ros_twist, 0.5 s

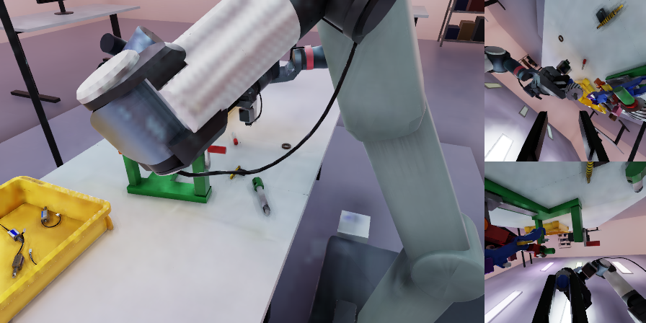R 286 -66 182, 22 94 -26, -96 26 13, 16. L 297 2 247, -8 -86 -50, 66 33 -68, 43. Camera -87 676 538, 33 -77 -54, -92 -39 -1

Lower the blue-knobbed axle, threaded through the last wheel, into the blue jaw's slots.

right_twist: {linear: {x: -0.002, y: 0.007, z: 0.003}, angular: {x: -0.04, y: 0.06, z: -0.02}}
right_gripper: {position: 0.000}
left_twist: {linear: {x: -0.002, y: 0.035, z: 0.021}, angular: {x: 0.12, y: -0.55, z: -0.44}}
left_gripper: {position: 0.044}
